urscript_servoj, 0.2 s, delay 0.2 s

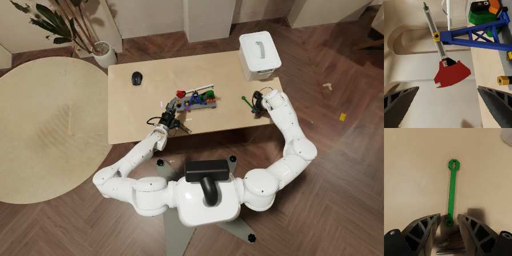R joints -34 -34 23 -65 31 43 40, 526 -375 58, 32 13 -94, 61 -79 10, 31. L joints 68 -35 -30 -102 37 19 20, 516 126 184, 91 -42 -2, 0 5 -100, 85. Camera -32 48 1280, 33 -1 -94, -5 -100 0
servoj([-0.5995, -0.5902, 0.3983, -1.1406, 0.5473, 0.7513, 0.6949]) # right
rq_move(161) # right
servoj([1.1856, -0.6137, -0.5305, -1.7843, 0.6457, 0.3232, 0.3544]) # left
rq_move(2) # left

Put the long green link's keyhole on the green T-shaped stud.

servoj([-0.5266, -0.6550, 0.3534, -0.9888, 0.5157, 0.7894, 0.8153]) # right
rq_move(165) # right
rq_move(0) # left
